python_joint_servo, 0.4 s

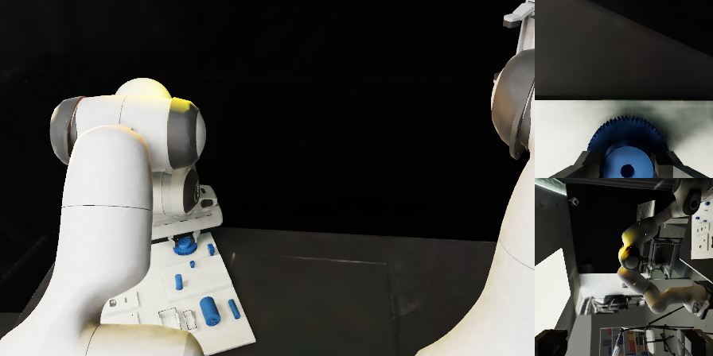R joints 7 6 -44 -95 67 32 17, 401 -310 615, -40 91 -11, 4 -10 -99, 78. L joints 2 42 2 -107 -2 149 27, 626 281 30, 0 1 -100, 38 -93 -1, 33. Camera -387 31 880, 84 3 -54, 4 -100 0
right.servo_j([0.125, 0.098, -0.768, -1.660, 1.173, 0.565, 0.303])
right.gripper.move(0.078)
left.servo_j([0.028, 0.735, 0.026, -1.873, -0.029, 2.607, 0.469])
left.gripper.move(0.033)

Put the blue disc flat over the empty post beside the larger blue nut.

left.servo_j([0.031, 0.684, 0.026, -1.900, -0.026, 2.582, 0.478])
left.gripper.move(0.024)
